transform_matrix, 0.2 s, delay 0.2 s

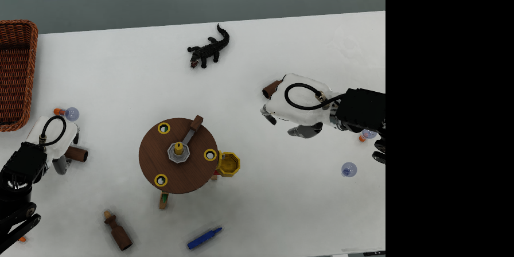R 391 -182 182, -30 25 -92, 63 78 1, 26, tips -66 118 167, -74 169 184, -68 118 134, -87 121 123, -107 124 112. L 433 245 29, -4 -20 -98, 96 -26 2, 37, tips 29 112 189, 31 184 200, 38 127 148, 59 132 142, 80 136 135. Camera 102 10 931, 37 -3 -93, -9 -100 0
right matrix: -0.720 0.627 -0.296 0.391 0.578 0.779 0.245 -0.182 0.384 0.006 -0.923 0.182; gripper: 0.026; thumb: -0.066 0.118 0.167; index: -0.074 0.169 0.184; middle: -0.068 0.118 0.134; ring: -0.087 0.121 0.123; little: -0.107 0.124 0.112
left matrix: 0.263 0.964 -0.036 0.433 0.944 -0.265 -0.196 0.245 -0.199 0.017 -0.980 0.029; gripper: 0.037; thumb: 0.029 0.112 0.189; index: 0.031 0.184 0.200; middle: 0.038 0.127 0.148; ring: 0.059 0.132 0.142; little: 0.080 0.136 0.135

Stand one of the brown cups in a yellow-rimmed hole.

right matrix: -0.720 0.627 -0.296 0.392 0.577 0.779 0.245 -0.182 0.385 0.006 -0.923 0.182; gripper: 0.031; thumb: -0.066 0.119 0.167; index: -0.074 0.168 0.184
left matrix: 0.263 0.964 -0.037 0.433 0.944 -0.265 -0.197 0.246 -0.199 0.017 -0.980 0.021; gripper: 0.043; thumb: 0.029 0.113 0.189; index: 0.031 0.183 0.200; little: 0.080 0.135 0.135
